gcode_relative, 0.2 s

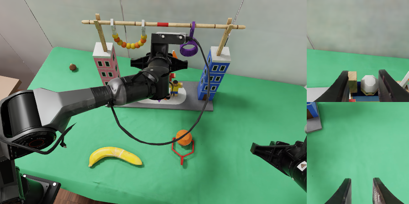R 220 -327 252, 62 -4 -78, -9 -100 -2, 19. L 457 10 237, 84 12 -54, 15 -99 2, 26. Camera 10 -66 724, 49 11 -86, 21 -98 0

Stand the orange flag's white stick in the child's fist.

T1 G91 G1 X0.1 Y0.4 Z0.3 A0.0 B0.0 C0.0 S19.2
T2 G91 G1 X0.5 Y-0.1 Z-6.0 A-0.1 B0.1 C0.0 S0.0
